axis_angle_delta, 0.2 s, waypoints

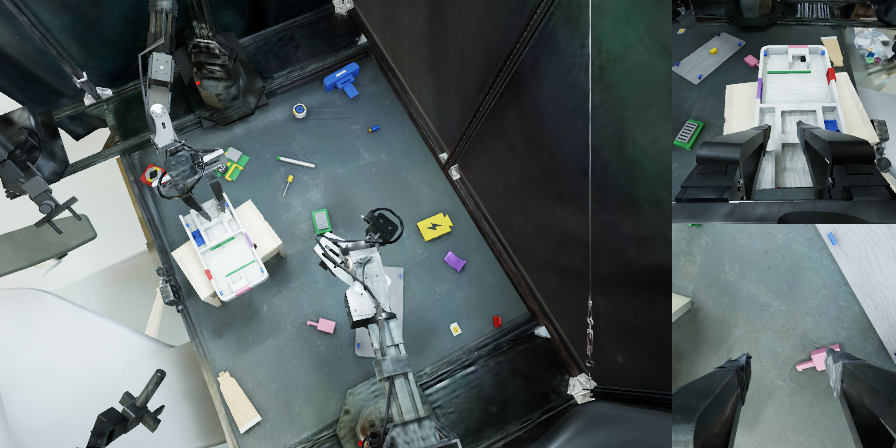R 50 -149 159, -5 18 -98, 44 -88 -18, 43. L -134 75 188, 4 -81 -59, -100 -5 0, 23. Camera -40 -298 1037, 13 27 -95, 90 -44 0

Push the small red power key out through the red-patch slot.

right position: 2.2 -2.4 -0.5; rotation: 0.85 -0.47 0.22 1.5; gripper: 4.4
left position: 0.2 -0.9 0.2; rotation: -0.91 -0.37 0.18 0.5; gripper: 2.2
